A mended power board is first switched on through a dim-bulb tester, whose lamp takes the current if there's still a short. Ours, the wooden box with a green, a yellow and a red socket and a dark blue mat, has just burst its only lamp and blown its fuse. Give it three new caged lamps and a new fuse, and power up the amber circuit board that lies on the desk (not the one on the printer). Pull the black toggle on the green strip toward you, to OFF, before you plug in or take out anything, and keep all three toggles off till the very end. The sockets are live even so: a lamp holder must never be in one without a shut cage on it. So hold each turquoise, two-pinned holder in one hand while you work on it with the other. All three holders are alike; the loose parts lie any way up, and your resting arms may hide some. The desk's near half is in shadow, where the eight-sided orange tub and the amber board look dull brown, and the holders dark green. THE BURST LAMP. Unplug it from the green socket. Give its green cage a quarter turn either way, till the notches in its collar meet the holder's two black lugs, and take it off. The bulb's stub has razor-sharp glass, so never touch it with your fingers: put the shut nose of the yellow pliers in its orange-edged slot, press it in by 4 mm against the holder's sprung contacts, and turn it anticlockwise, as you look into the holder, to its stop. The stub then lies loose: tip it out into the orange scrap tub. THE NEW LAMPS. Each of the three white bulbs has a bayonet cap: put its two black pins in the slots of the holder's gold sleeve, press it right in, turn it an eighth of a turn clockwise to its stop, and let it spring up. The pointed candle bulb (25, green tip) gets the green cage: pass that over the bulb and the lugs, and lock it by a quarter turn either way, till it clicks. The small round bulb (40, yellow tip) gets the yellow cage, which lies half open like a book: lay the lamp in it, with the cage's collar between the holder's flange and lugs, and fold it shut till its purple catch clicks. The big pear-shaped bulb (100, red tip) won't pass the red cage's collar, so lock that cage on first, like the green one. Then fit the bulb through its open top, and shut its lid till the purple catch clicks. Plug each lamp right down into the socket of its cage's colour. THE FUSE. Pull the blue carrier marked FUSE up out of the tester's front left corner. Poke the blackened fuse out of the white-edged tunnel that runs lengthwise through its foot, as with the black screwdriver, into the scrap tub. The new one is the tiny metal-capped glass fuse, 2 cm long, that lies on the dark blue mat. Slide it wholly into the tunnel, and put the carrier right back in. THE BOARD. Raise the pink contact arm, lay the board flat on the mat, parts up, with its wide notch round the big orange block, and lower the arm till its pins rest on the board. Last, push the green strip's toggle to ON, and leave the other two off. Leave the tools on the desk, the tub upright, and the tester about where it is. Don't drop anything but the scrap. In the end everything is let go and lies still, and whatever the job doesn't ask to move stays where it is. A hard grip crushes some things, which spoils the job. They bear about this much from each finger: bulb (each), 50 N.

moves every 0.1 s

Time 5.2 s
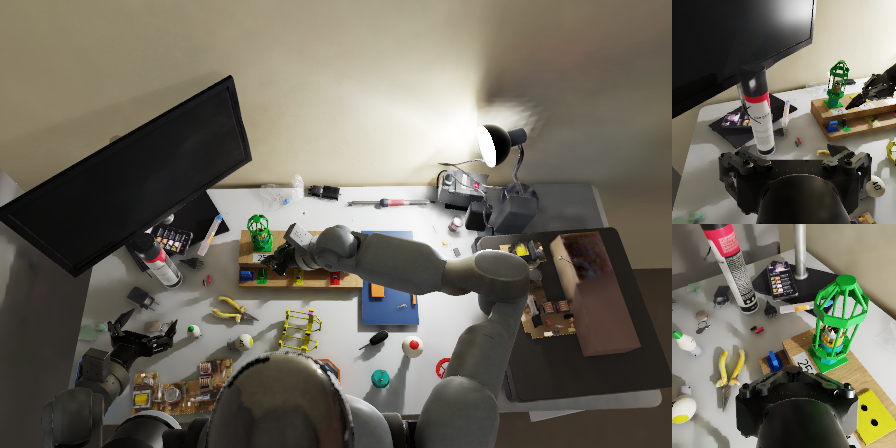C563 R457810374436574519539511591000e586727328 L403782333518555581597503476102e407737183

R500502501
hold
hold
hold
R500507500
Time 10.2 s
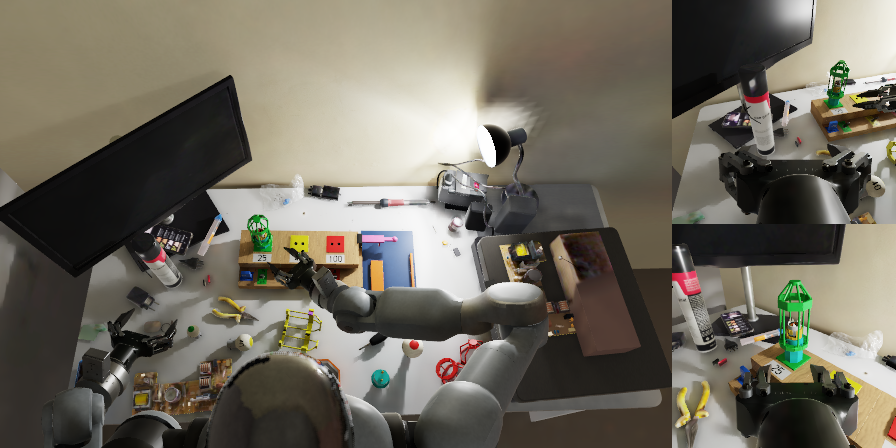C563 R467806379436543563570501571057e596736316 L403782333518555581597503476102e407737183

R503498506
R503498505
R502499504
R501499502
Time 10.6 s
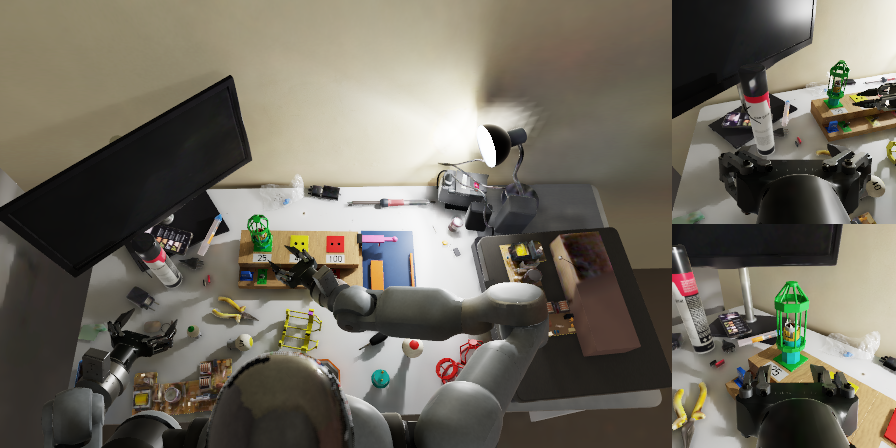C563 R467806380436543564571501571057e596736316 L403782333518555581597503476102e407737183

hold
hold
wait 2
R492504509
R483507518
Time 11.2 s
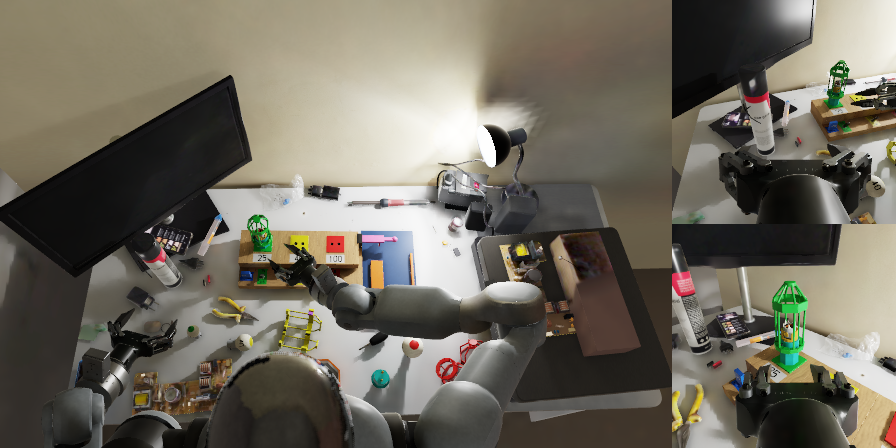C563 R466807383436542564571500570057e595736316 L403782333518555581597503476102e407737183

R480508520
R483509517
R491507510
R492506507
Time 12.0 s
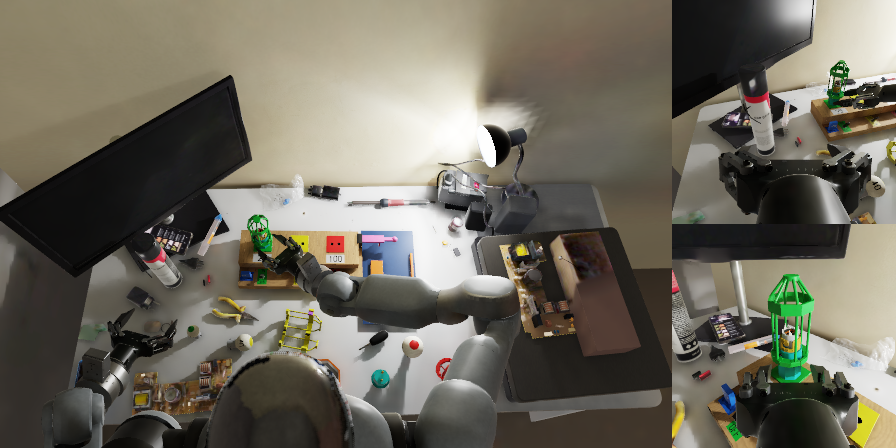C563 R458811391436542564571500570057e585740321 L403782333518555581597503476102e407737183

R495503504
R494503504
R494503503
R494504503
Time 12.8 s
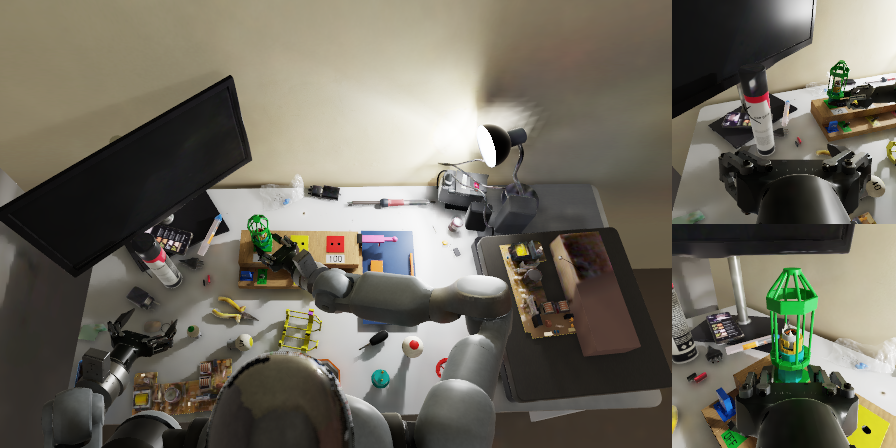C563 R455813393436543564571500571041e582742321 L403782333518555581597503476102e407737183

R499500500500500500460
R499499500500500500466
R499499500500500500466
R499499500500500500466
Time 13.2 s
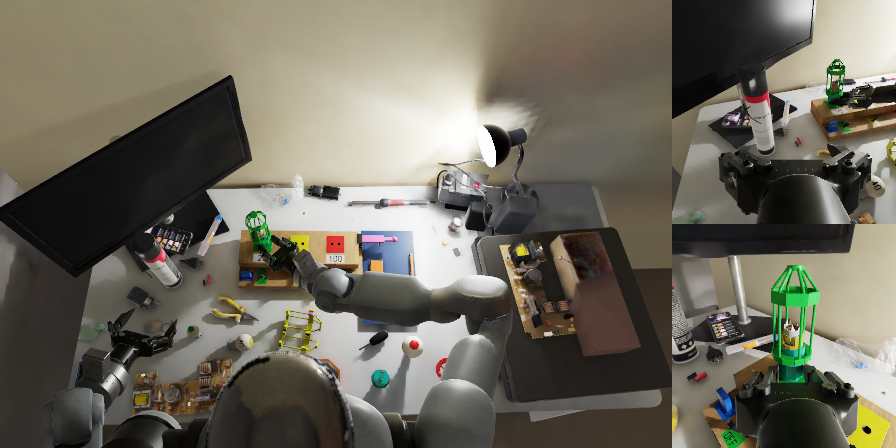C563 R455813393436543564571500571034e582742321 L403782333518555581597503476102e407738184

hold
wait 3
R500493500 L511495509502503500475
R500487500 L522490518503506501475
R499483500 L529487524504507501481e473505515
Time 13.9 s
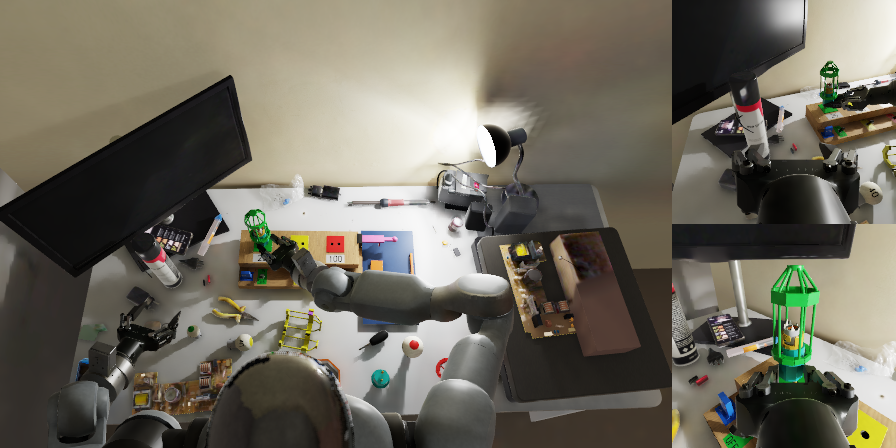C563 R455810393436543564571500571034e583741322 L408780338522553582596504472079e403739186

R500489500 L520490516503505500495e476498510
R500488500 L521491515503505500500
R502485500 L524490519504506501500
R501480500 L530487523505508501500e472506522
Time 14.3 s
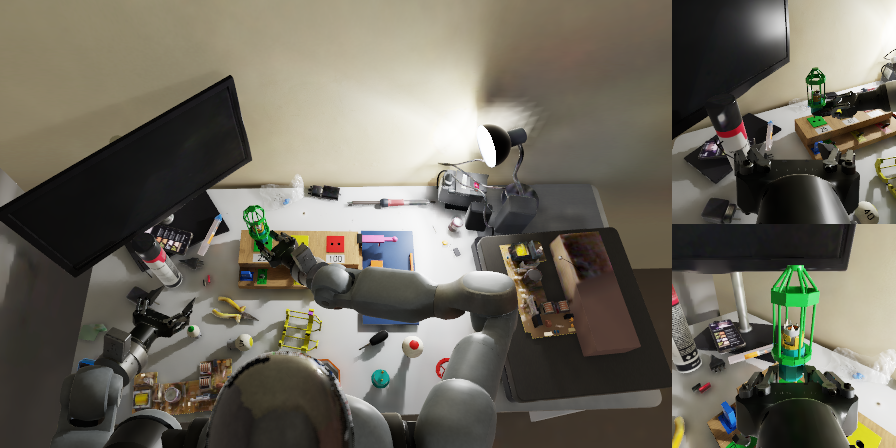C563 R455805394436543564571500571034e584739322 L418776345528549582593506465077e395741192

R500486500e505500497 L519491516503505501500e474498516
R501490501505499498490e503501497 L519492515503505501500
R503491502509499495490 L525490519504506500500
R504492501509499494490 L529487523504507500500
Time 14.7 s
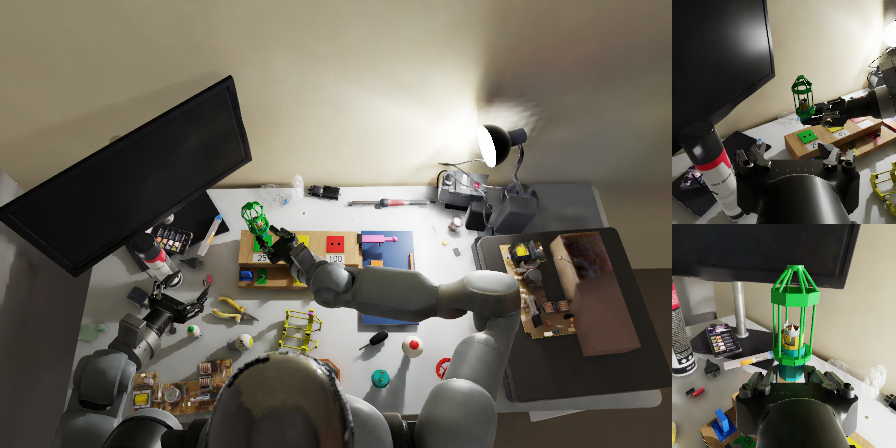C563 R456800395438540567570491571034e585738322 L427772352534545582590509458077e386743201

R502494500506499497490 L518492515502505501500e474497522
R502496501506498496490 L517492515503505501500e471493524
R504498502509498495490 L523493518503506501500
R505496503510499494490 L528489522504507500500
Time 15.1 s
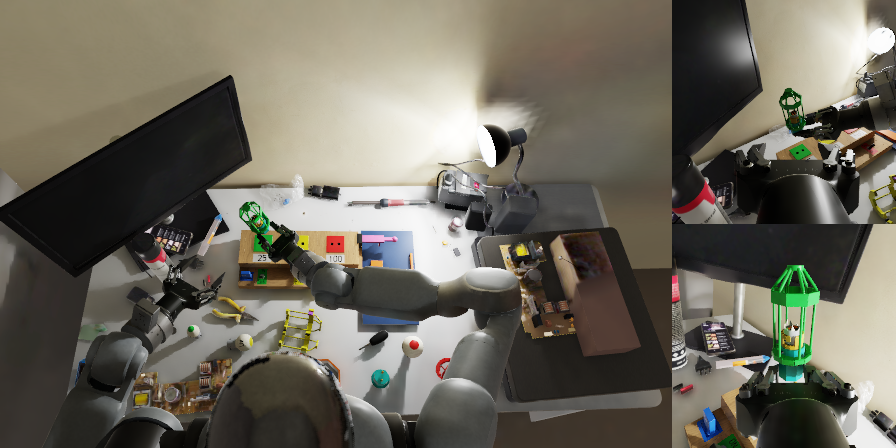C563 R457797396439536571568478570034e585736323 L436768359540542581586512451077e376744212

R503500501506499496490 L518492515503505500500e479497527
R501498501507498496490e500502498 L517495516502504501500e477493529
R502496502510498495490e500503498 L522496520503506502500
R505498503510499494490 L525494522504506501500
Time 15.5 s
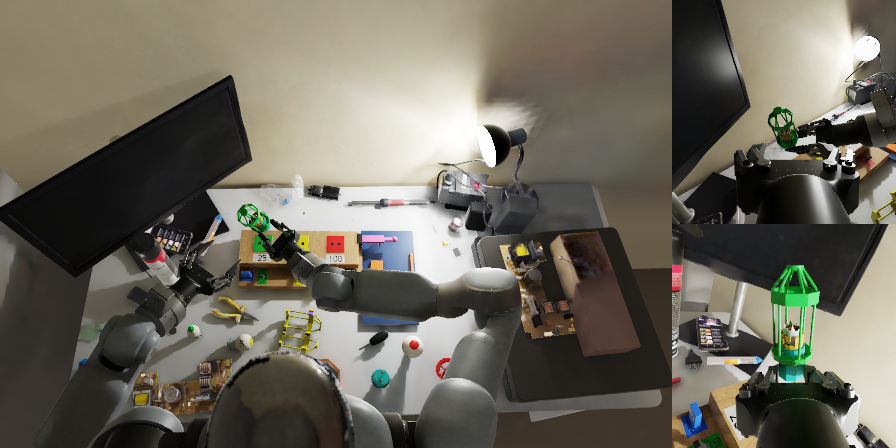C563 R458795397440531574564464568034e585736323 L445764367546538580582515445077e369744225

R504501502505500496490 L513498514502503500500
R503500502506499496490 L508506512e487493521
R503498503508499495490 L506512513e486491523
R504499503508499495490 L506514513
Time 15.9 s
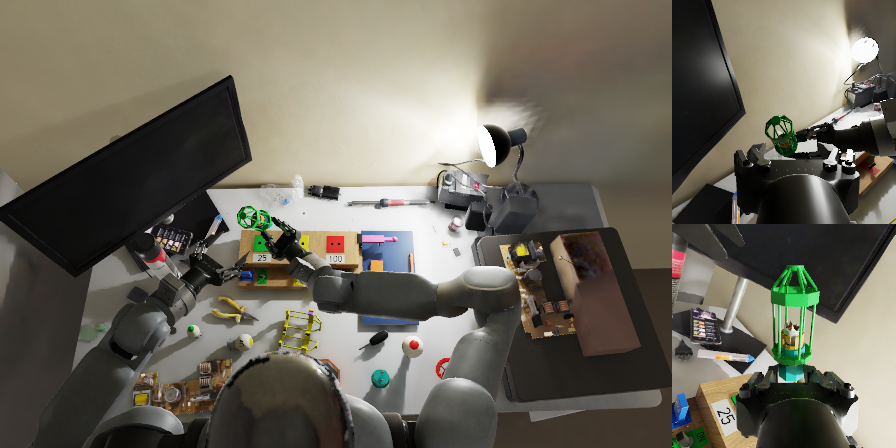C563 R459794399441527576561454564034e585735324 L449766372548537580581515444077e365743234

R502499502506499496490 L505512510
R502501501504499497490 L502507507
R503499502507499496490 L500503503e492491507
R504498504510499494490 Le490487507
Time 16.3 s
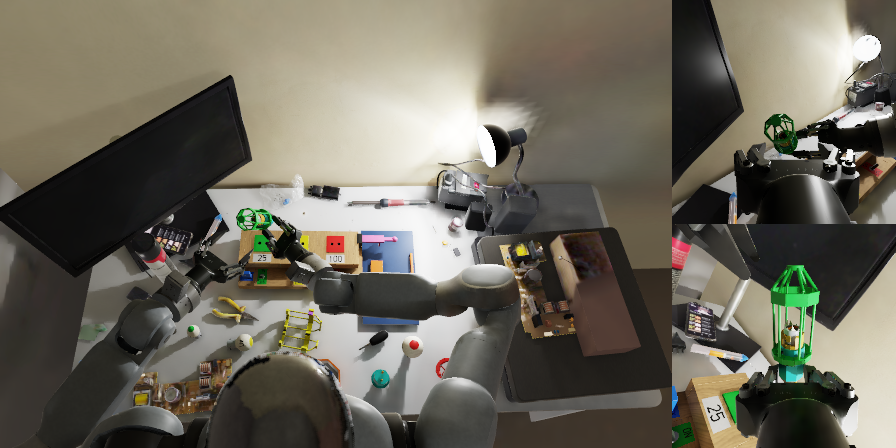C563 R460792400441522578557444560034e584735325 L450769374548537580582515444077e364743238

R504498504510499494490
R503500502505499496490e501503498
R503500502505499496490e502504497
R504499503507499496490 Le492490505
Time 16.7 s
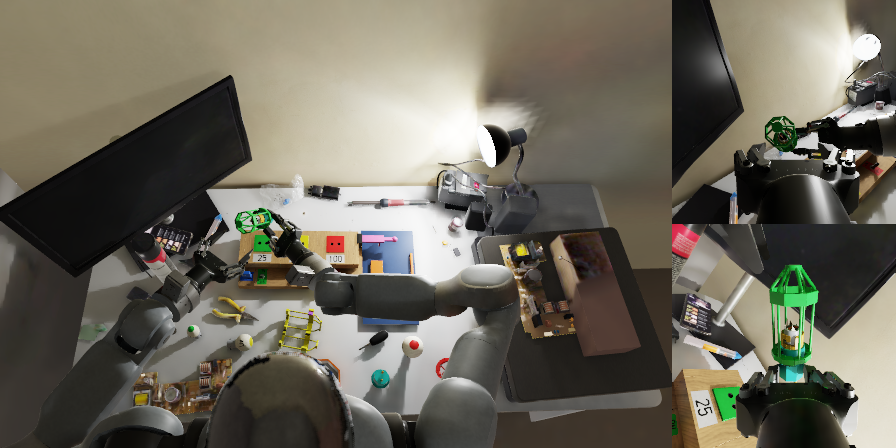C563 R460790401441518579552435554034e584735325 L450769374548537580581515444077e363741238

R505499504508500495490 Le491488506
R505501503508500495490
R502500501504499497490
R502502500
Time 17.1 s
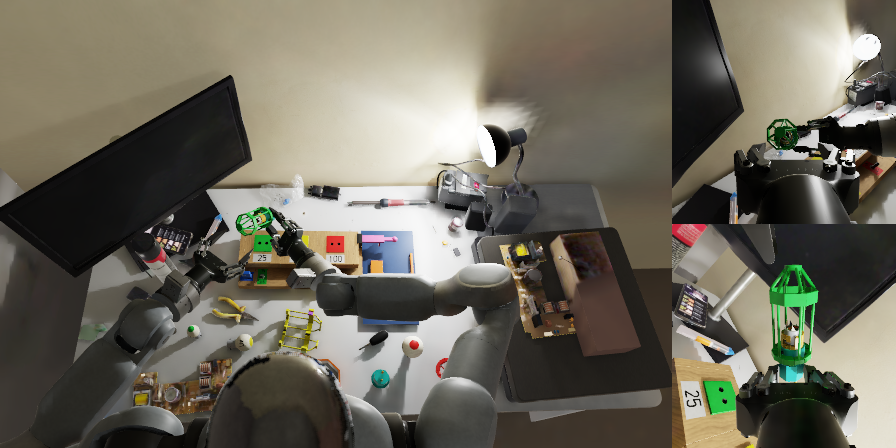C563 R461790402441514580549428549034e584735325 L450769374548538579581515444077e361739239

R502501501
R501502500
R501502499
R501502499
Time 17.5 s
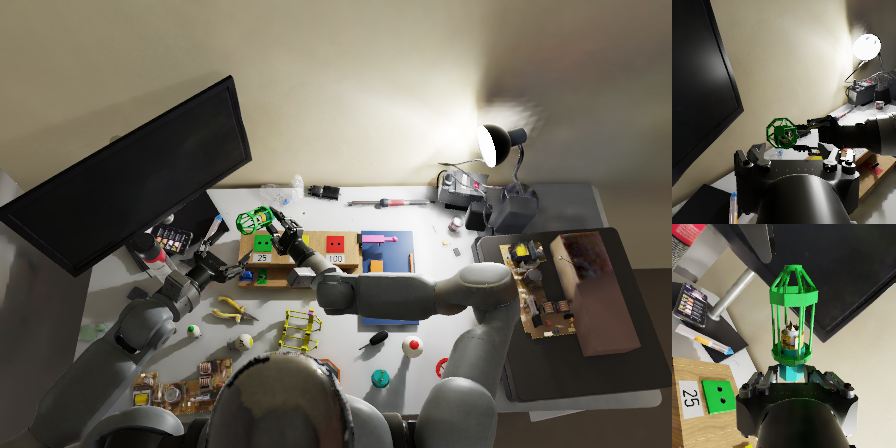C563 R461790402441515580548428549034e584734325 L450769374548538579581515444077e361739240

R501502499
R501502499
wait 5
L502502511499503499500
L504504520497504498500
L500504519498503499500
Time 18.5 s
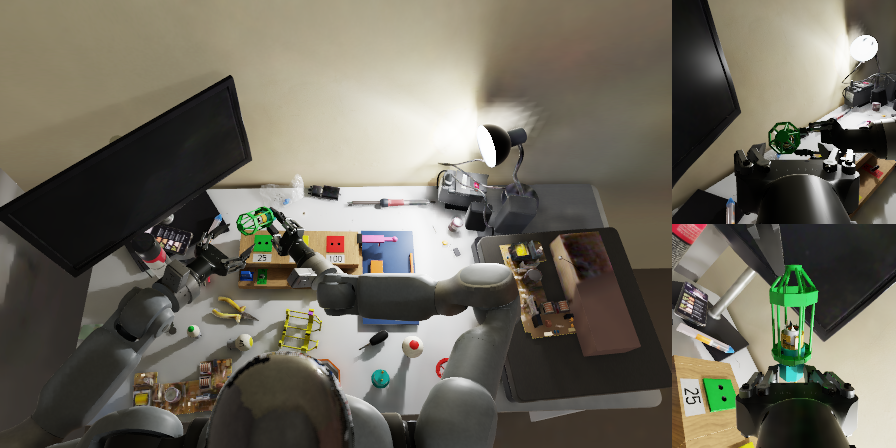C563 R462790402441515580548428549034e584734325 L451769379551538577579513441077e361740245

L502504514e498501517
L505505512499501499500e499501516
L504505511
L502504507499501499500
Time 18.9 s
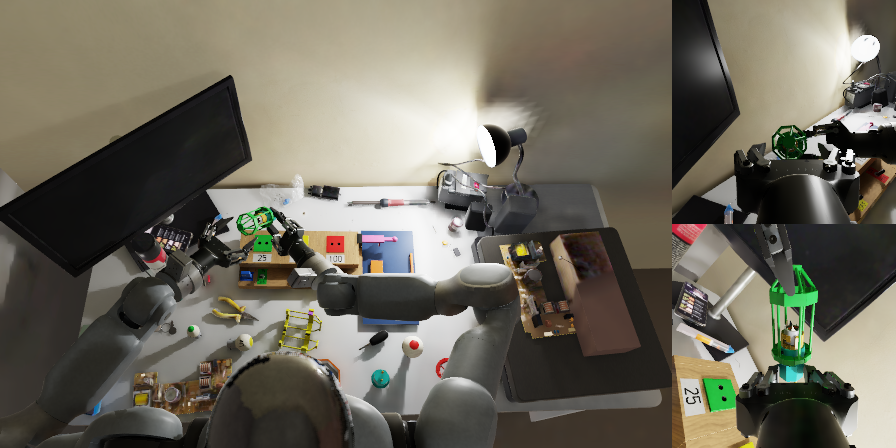C563 R462790402441515580548428549034e584734325 L453771383553539576579512439077e361741251

L504504505
L504503505
L505503504e498498509
L504503504e497496510
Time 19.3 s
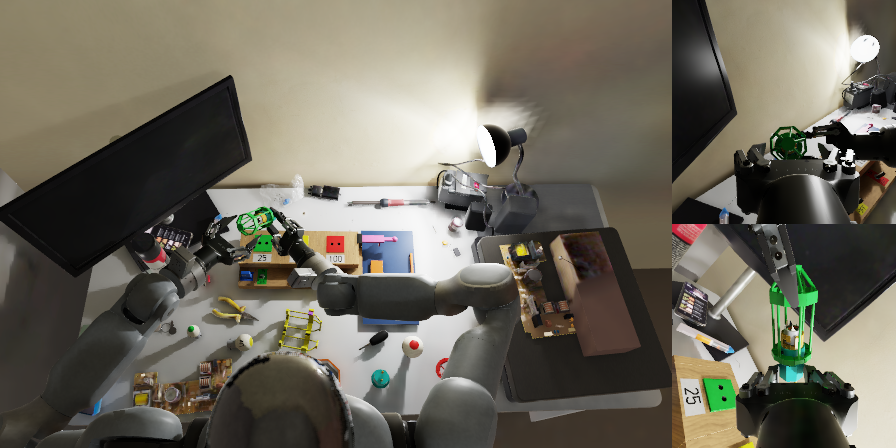C563 R462790402441515580548428549034e584734325 L454772385554538575578510439077e361742254

L503503505
L503503504
L502502502500500500460
L501501501500500500460
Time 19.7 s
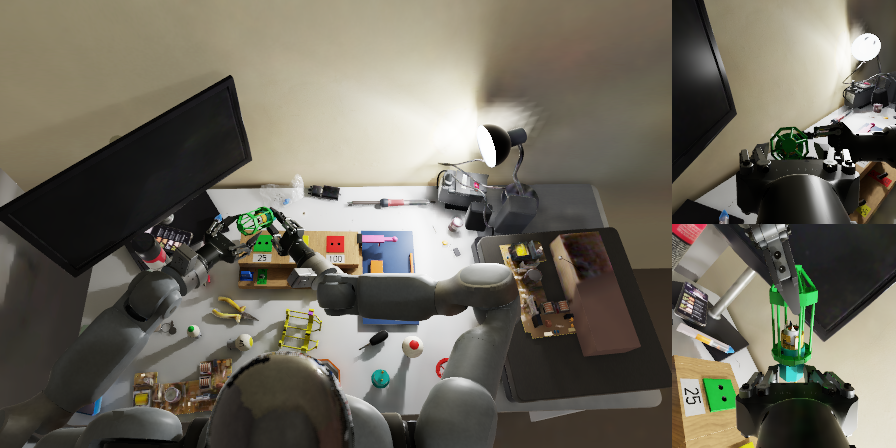C563 R462790402441515580548428549034e584734325 L455773386554539575578511439067e362742255

L501500500500500500460
L501500500500500500460e498497502
L501500499500500500460
L501500499500500500460
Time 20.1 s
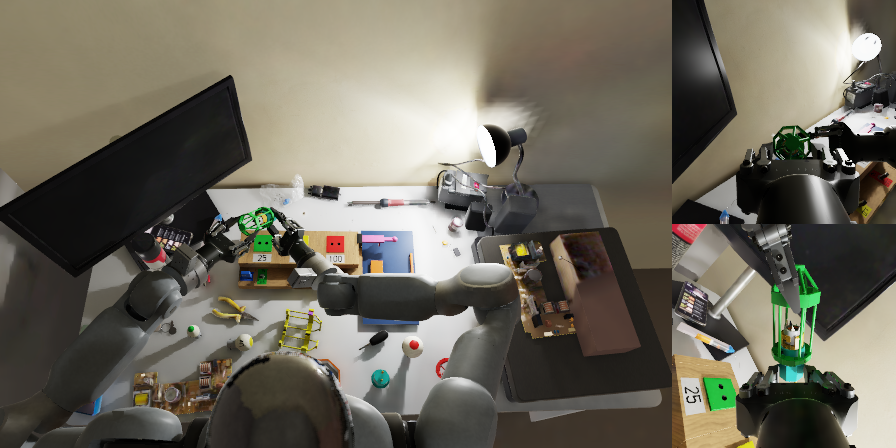C563 R462790402441515580548428549034e584734325 L455773387553539575578511439053e361741256

hold
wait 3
L501500500503506505490
L501500499506511510490
L500501499507513512490
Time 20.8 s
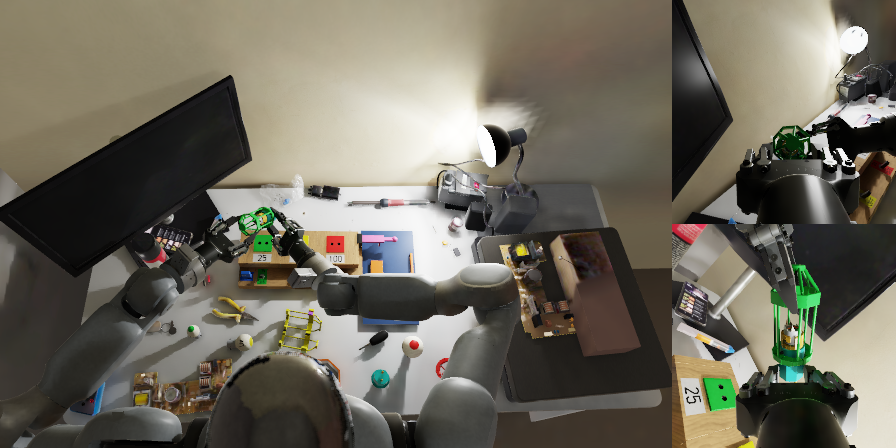C563 R462790402441515580548428549034e584734325 L455773386557539572571522433053e359738258

L500501500507514512490
L500501500507514513490
L500501500507513512490
L500501499507513512490
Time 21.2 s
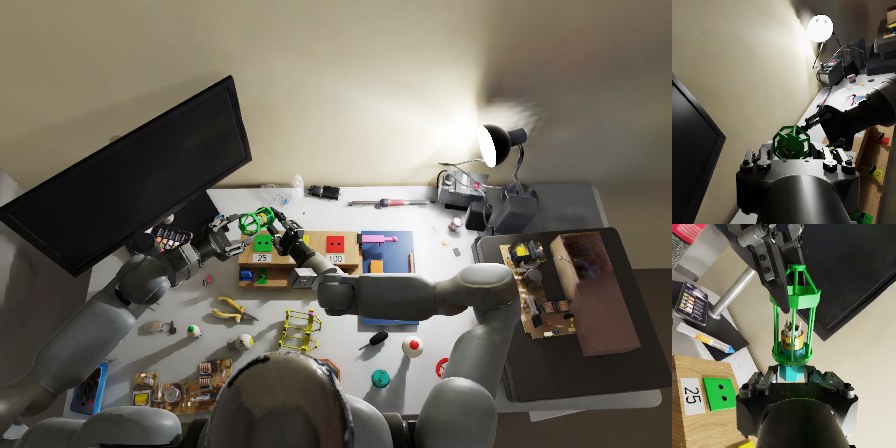C563 R462790402441515580548428549034e584734325 L456773386563542565551541424053e357733262

L500501500507513512490
L500501500507513512490
L500501500507514512490
L500501500507514512490
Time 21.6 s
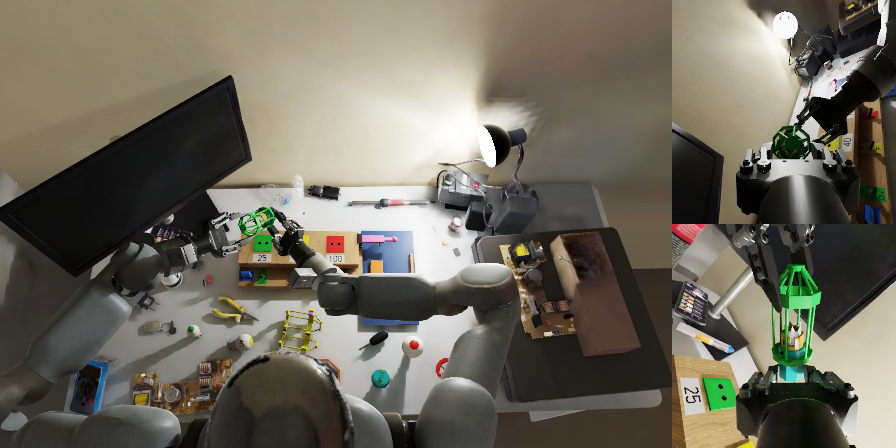C563 R462790402441515580548428549034e584734325 L456773386567547557527556422053e356730266

L499501500507513512490
L499500499507513512490
L500500499507513512490
L500501500507513512490
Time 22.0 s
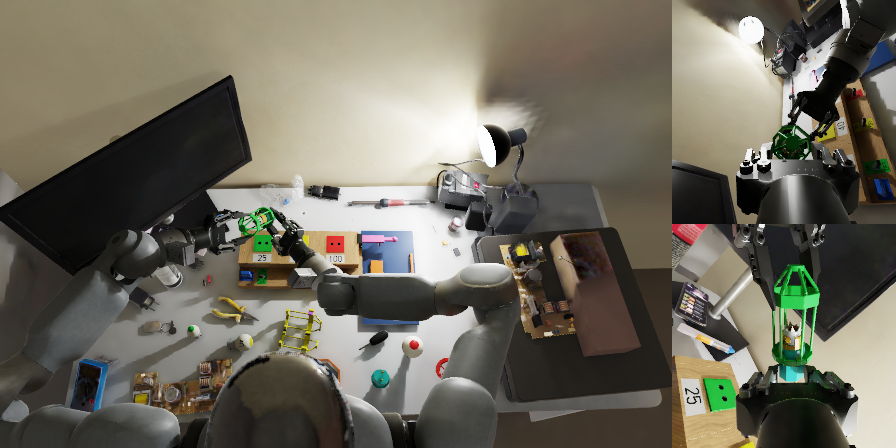C563 R462790402441515579548428549034e584734325 L456773385568554549501567426053e356729270

L500501500507513512490
L500501500507513512490
L500501500507513512490
L500501500507514512490
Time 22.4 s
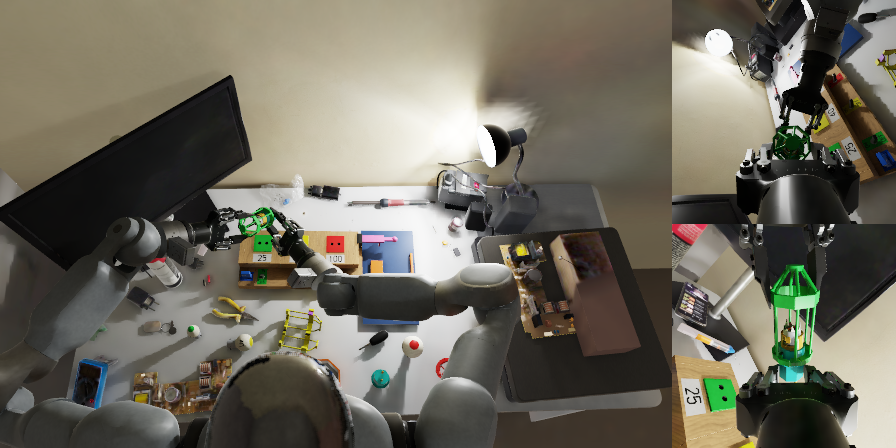C563 R462790402441515579548428549034e584734325 L456773385567561542475573436053e357729275

L500501500507514512490e506506513
L500500501507513512490e506506512
L500500501507513512490
L499497499504508507490
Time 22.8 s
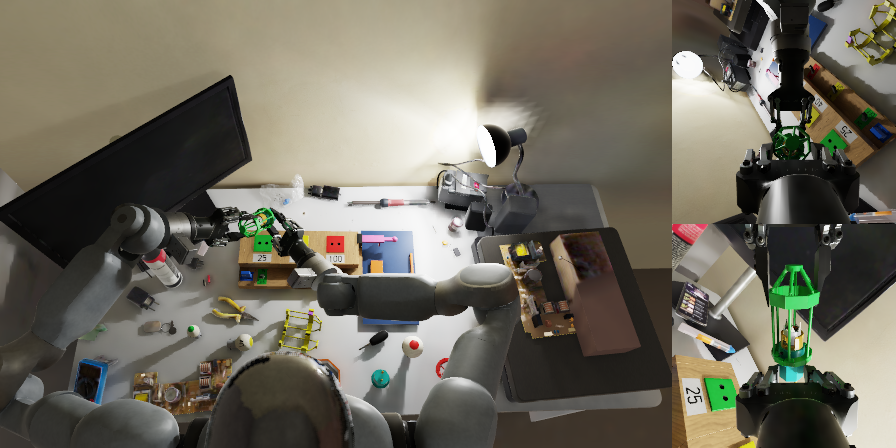C563 R462790402441515579548428549034e584734325 L456774384564568537452572450053e359730279

L498494497
L497493495
L496492494
L498494496
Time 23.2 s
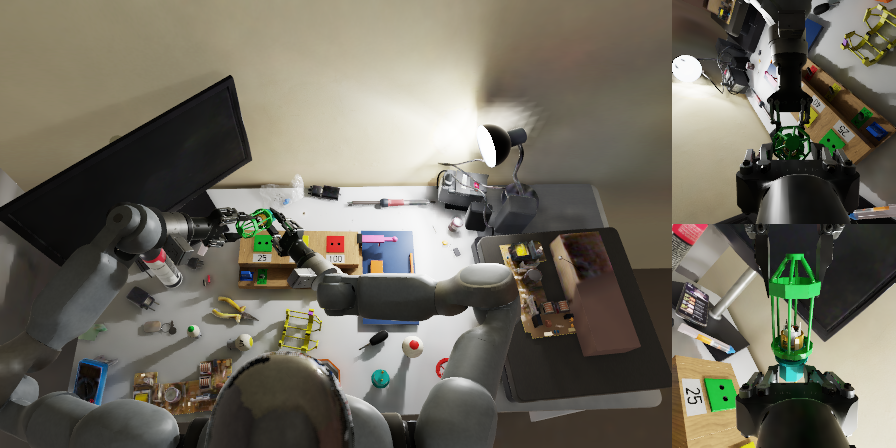C563 R462790402441515579548428549034e584734325 L454772383564568536451572451053e358728279

L499497498
hold
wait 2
R515500501 L497493495
R530500501 L493487489
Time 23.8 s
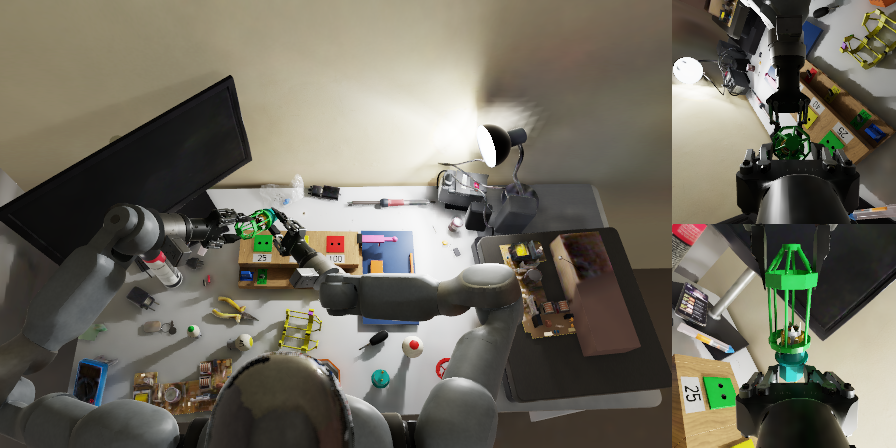C563 R464790401441515579548428550034e586734324 L455769381565567536452573451053e357727277

R539501501 L491484487
R541502502e530495482 L487489487
R541501502e529496480 L489491486499498502490
R537502500 L497488485
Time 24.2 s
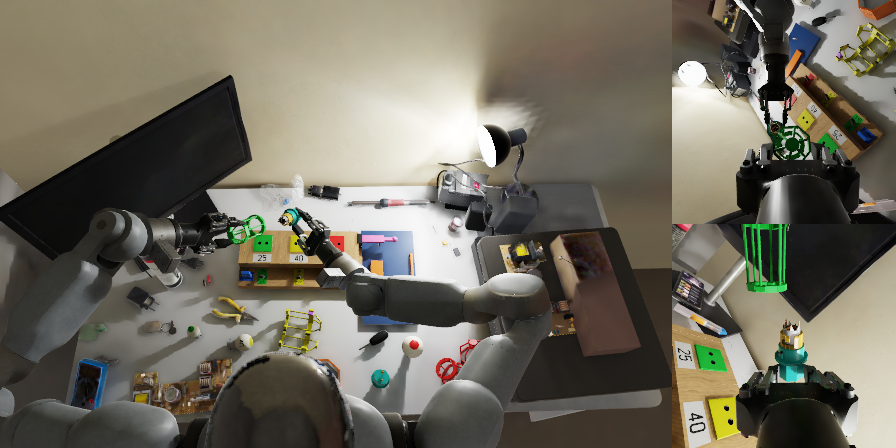C563 R480790402441515580548427549034e598730318 L451764375564568536452572450053e354721273

R536501500 L510500485495499503490
R536501499 L523512486491499505490
R537501499 L534516485490500504490
R523501499e515499485 L520509492495500503490
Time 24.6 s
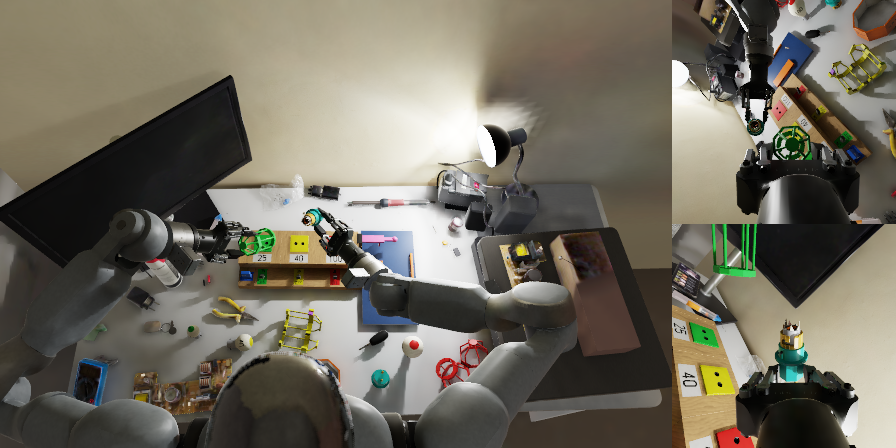C563 R494790402441515580548427549034e606726312 L459768369559575529449563442053e357726279

R523501499e514500484 L519509492495500503490
R528501499 L523513489492499505490
R539502501 L533517485490499505490
R524502500 L519509492495500503490
